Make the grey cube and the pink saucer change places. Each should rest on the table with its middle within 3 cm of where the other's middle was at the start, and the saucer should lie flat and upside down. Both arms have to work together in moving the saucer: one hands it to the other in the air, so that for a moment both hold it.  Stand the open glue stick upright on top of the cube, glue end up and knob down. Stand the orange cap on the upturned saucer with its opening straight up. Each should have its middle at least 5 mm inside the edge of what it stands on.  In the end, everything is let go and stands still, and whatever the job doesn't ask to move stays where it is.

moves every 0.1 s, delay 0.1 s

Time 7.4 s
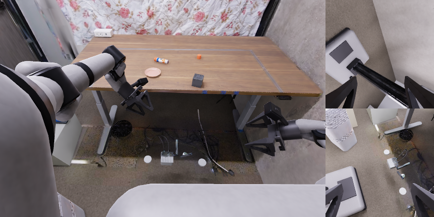C546 R573616331427561529537501593089e608583226 L486619361567567467560425471061e448546307

B519504500
B519504500
B519504500
B518504500
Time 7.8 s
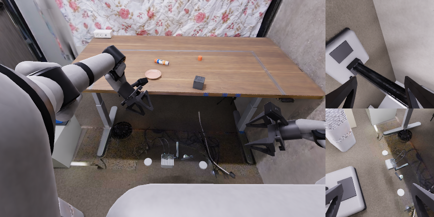C545 R576617329426561528536500593089e612584224 L490620359567567468560425471061e452547304

B518504500
B518504500
B518504500
B519504500
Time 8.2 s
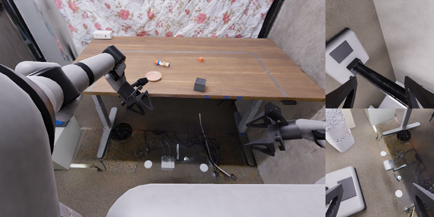C546 R572615330426561528536501593089e608582225 L485618360568567468560425471061e448545304

B519504500
B519504500
B519504500
B518504500
